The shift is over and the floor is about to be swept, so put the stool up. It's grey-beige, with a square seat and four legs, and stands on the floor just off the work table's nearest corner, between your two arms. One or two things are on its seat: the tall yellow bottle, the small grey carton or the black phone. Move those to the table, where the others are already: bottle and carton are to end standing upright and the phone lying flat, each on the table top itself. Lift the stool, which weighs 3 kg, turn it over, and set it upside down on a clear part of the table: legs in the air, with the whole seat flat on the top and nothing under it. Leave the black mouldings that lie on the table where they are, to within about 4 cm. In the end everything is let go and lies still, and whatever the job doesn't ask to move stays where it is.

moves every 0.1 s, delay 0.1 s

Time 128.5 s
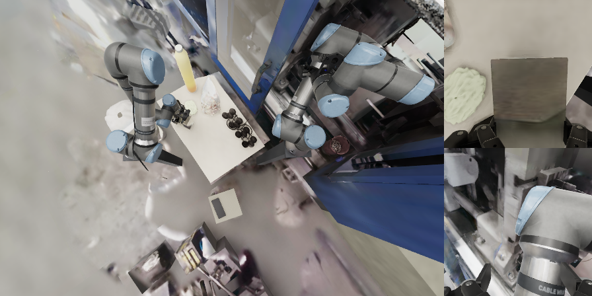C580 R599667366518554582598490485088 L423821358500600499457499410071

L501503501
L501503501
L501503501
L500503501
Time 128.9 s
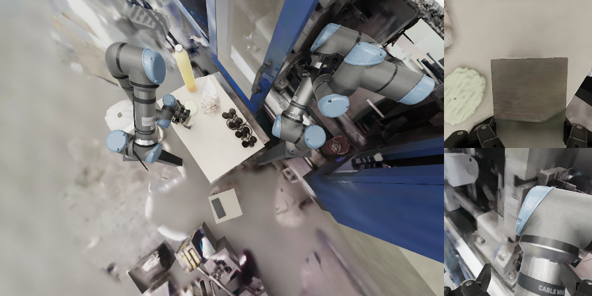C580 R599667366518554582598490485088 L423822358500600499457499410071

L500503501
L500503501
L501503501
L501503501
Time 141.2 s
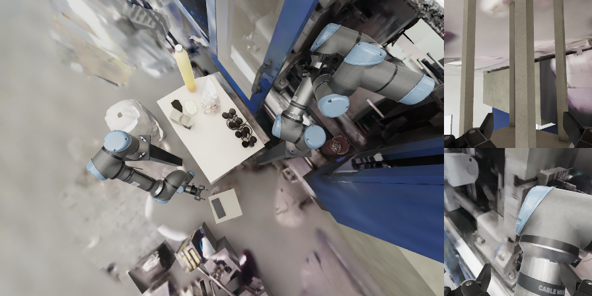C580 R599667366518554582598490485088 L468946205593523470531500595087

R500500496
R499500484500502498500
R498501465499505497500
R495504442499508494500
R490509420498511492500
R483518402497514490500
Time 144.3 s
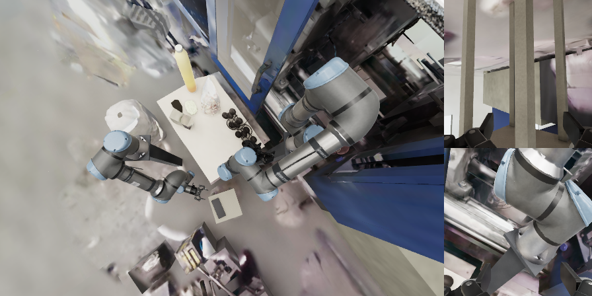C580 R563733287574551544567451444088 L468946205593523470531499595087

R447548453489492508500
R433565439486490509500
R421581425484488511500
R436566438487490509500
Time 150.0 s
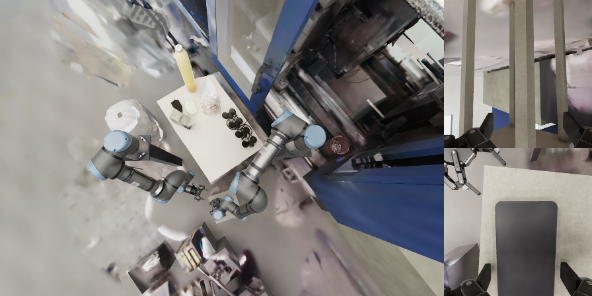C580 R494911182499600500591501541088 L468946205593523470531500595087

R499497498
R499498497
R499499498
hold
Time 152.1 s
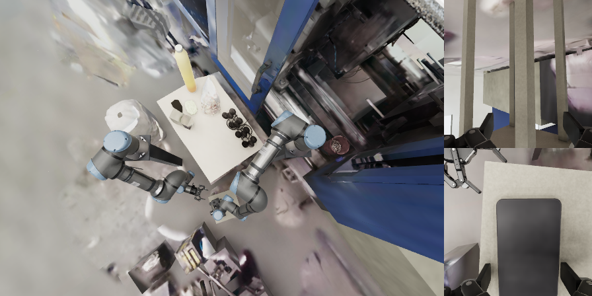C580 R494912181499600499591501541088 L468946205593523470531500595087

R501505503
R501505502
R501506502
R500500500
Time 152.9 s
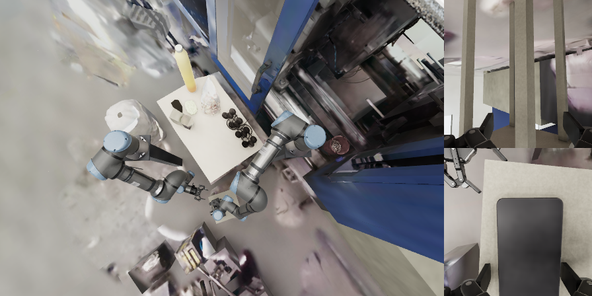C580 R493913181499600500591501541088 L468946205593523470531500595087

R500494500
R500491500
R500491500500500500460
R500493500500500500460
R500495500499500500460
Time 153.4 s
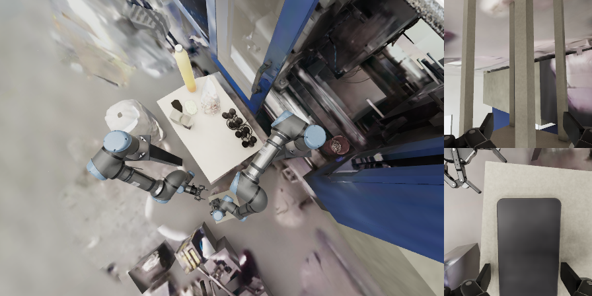C580 R494911181499600500591501541088 L468946205593523470531500595087

R500497500
R500498500500500500460
R499498500500500500460
R499499500500500500460
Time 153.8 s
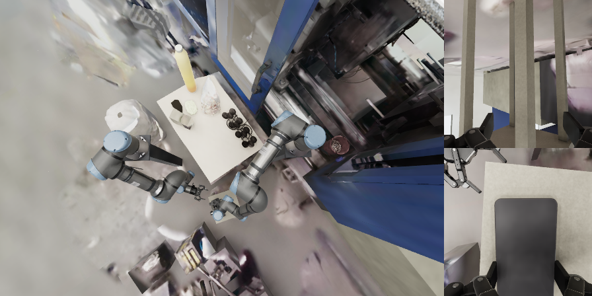C580 R494911181499600499591501541073 L468946205593523470531500595087

R499499500500500500460
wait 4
R500476500
R500452500
R500429500
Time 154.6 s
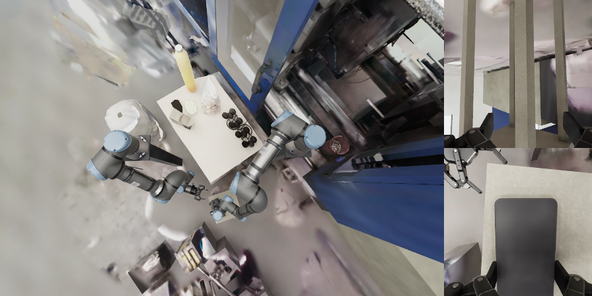C580 R494908181499600499591501541073 L468946205593523470531500595087

R500414500
R500406501
R501427501
R501425502
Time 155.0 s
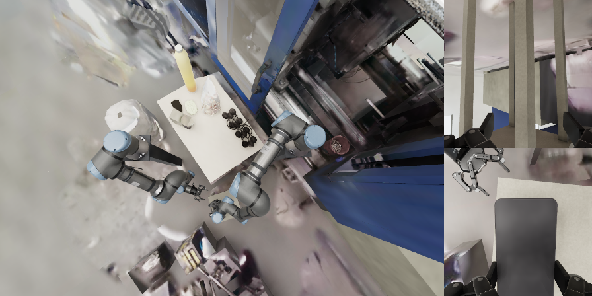C580 R493887181499600499591501541073 L468946205593523470531500595087

R500423502
R500415503
R500408505
R500428505
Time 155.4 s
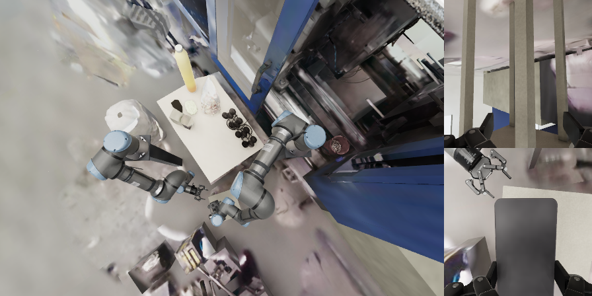C580 R493869181499600499591501541073 L468946205593523470531500595087

R500426506
R499425512
R497418519
R498435517
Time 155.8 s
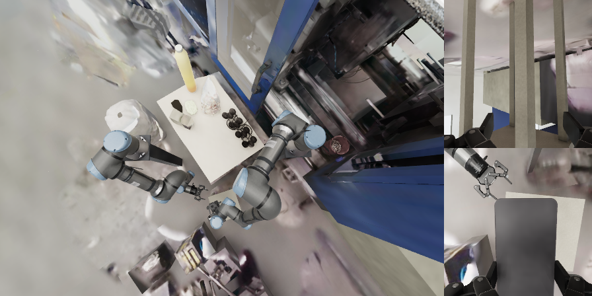C580 R493850183499600499591501541073 L468946205593523470531500595087

R498455513
R499474508
R500488504
R500494502
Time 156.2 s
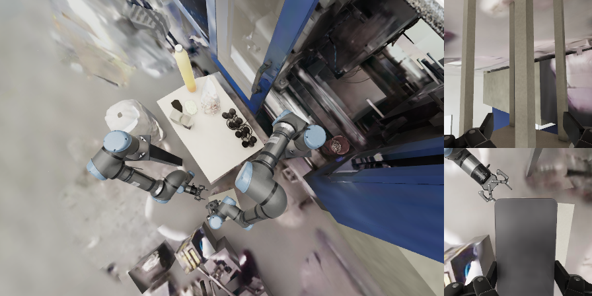C580 R492839186499600499591501541073 L468946205593523470531500595087

R500498501
hold
hold
R491498516500505500490
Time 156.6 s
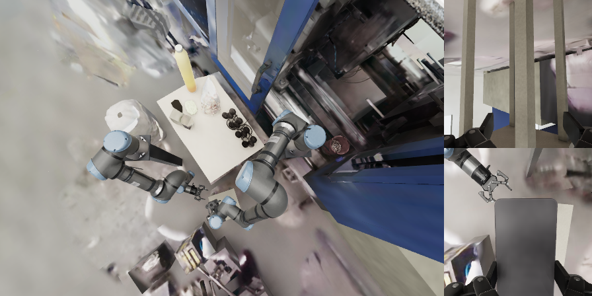C580 R492839187499600499591501541073 L468946205593523470531500595087

R468491561500517500490
R444481622500533500490
R448482614500531500490
R442476660500543500490
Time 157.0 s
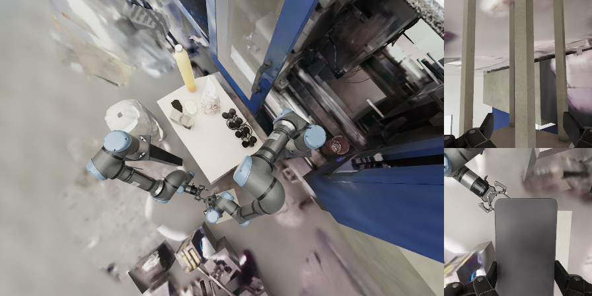C580 R484836204499600500597501526073 L468946205593523470531500595087

R459481625500533500490
R463477657500541500490
R476483620500531500490
R483481635500535500490
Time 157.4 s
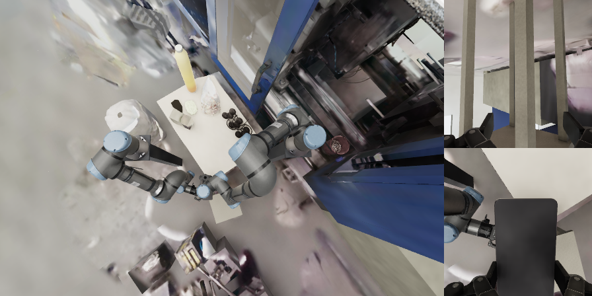C580 R473831238499600500600501495073 L468946205593523470531500595087

R490486599500526500490
R495488588500523500490
R498492559500516500490
R499495537500510500490
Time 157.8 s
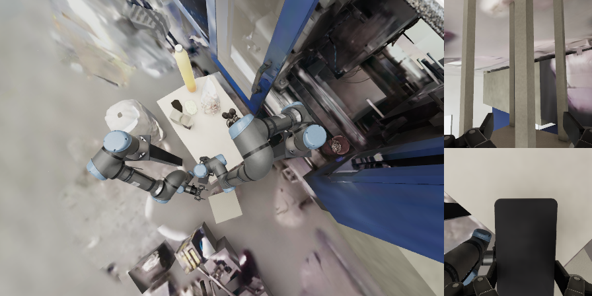C580 R470827262499600500596501473073 L468946205593523470531500595087

R500497520500506500490
R500499510
R500500504
hold
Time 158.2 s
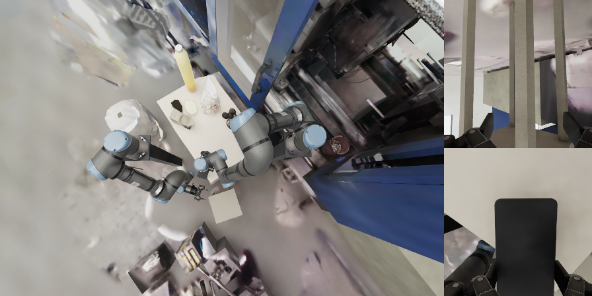C580 R470827267500600500595500469073 L468946205593523470531500595087

hold
R496502510500502500490
R488508536500509500490
R478516575500519500490
R472525619500529500490
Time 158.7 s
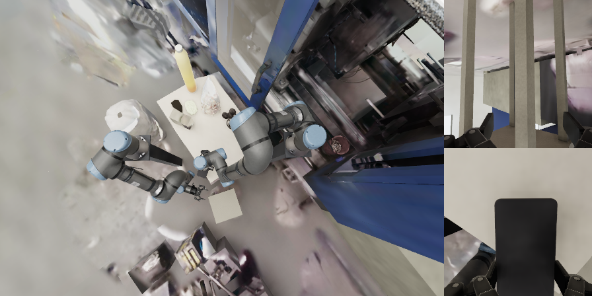C580 R469827272499600500593501464073 L468946205593523470531500595087

R477523605500526500490
R481528632500531500490
R489522599500523500490
R494526622500529500490
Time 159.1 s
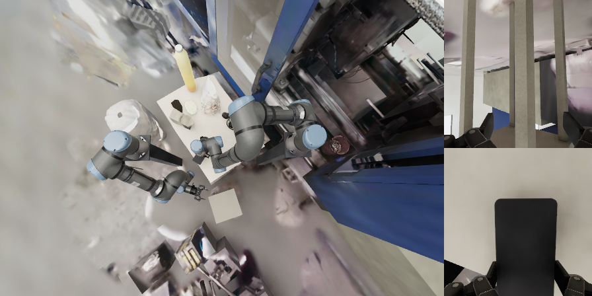C580 R462833300499600500582501443073 L468946205593523470531500595087

R502529635500532499490
R504524610500526499490
R509524609500525499490
R511520586500520499490
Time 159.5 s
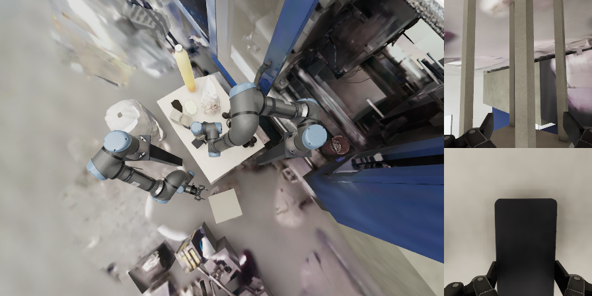C580 R462838329499600500566501425073 L468946205593523470531500595087

R509515561500514499490
R507510538500509500490
R505507520500504500490
R503505509
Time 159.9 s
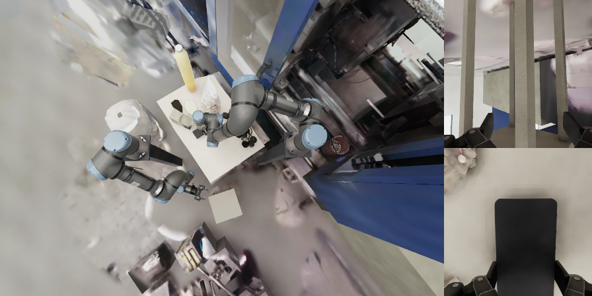C580 R464841343500600500557500418073 L468946205593523470531500595087

R501503504
R501503502
R500502500
hold
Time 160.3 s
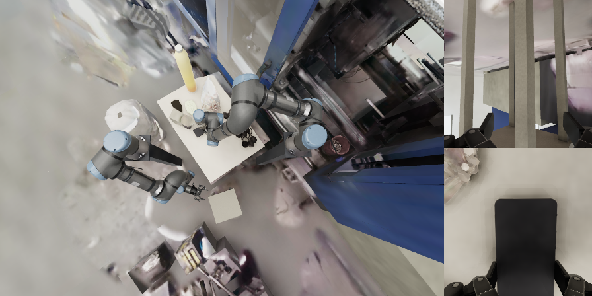C580 R464842344499600500557501418073 L468946205593523470531500595087

hold
R500501499
R500502499
R500503499
R500503499
R500503500
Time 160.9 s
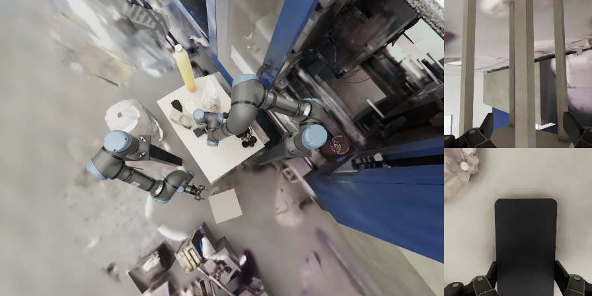C580 R464843344500600500557500418073 L468946205593523470531500595087

R500502500
R500502500
R500503500
R500503500
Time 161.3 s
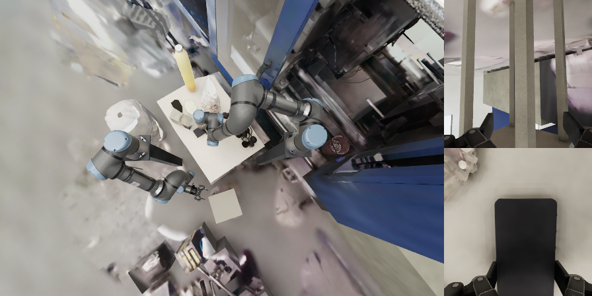C580 R464843344500600500557500418073 L468946205593523470531500595087

R500503500
R500504500
R500504500
R500504500
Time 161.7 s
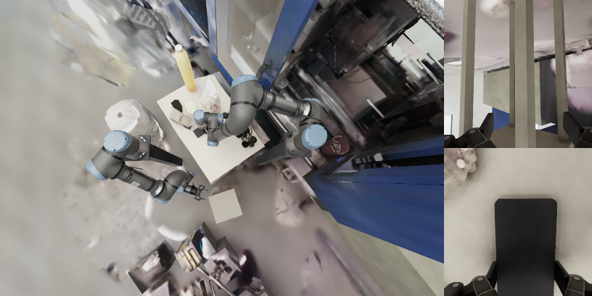C580 R464844344500600500557500418073 L468946205593523470531500595087

R499504500
R499503500
R499503500
R500503500
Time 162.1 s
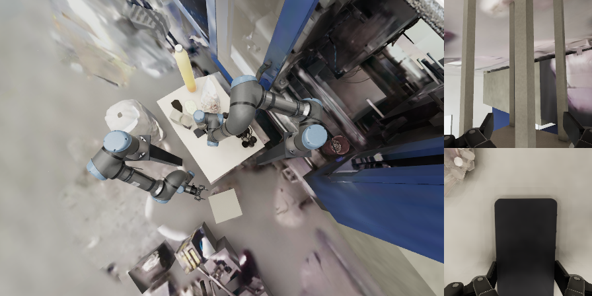C580 R464845344500600500557500418073 L468946205593523470531500595087

R500504500
R500500500
hold
R501499500
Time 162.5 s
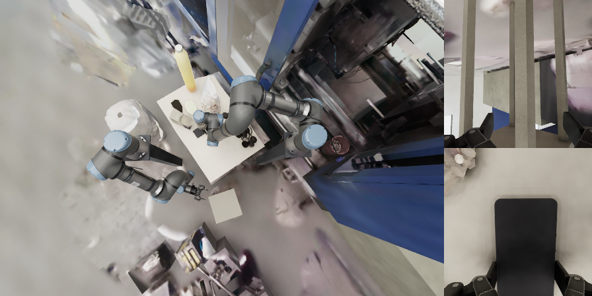C580 R464845344499600500557501418073 L468946205593523470531500595087

R501498500
R501497500
R501496500
R501495500
R501495500
R500495500500500500516
R500496500500500501516
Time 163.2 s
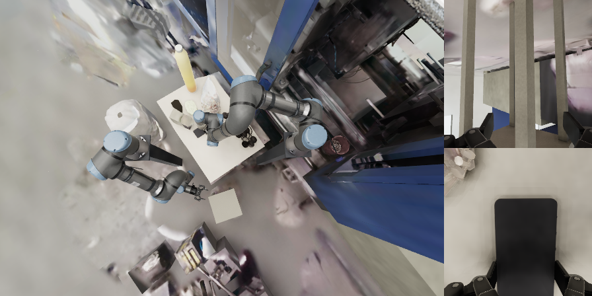C580 R464845344500600500557500418073 L468946205593523470531500595087

R499497500500500501516
R499497500500500501516
R499497500500500500516
R499498500500500500505
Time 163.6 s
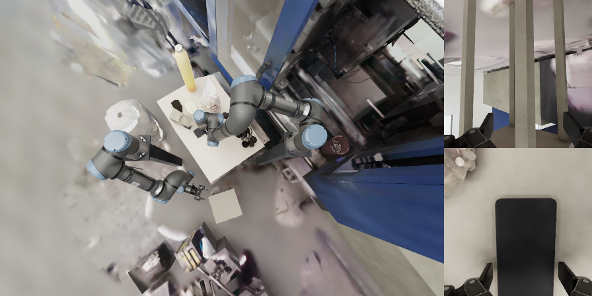C580 R464845344499600500557501418088 L468946205593523470531500595087

hold
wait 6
R500481500
R501461500
R501437500
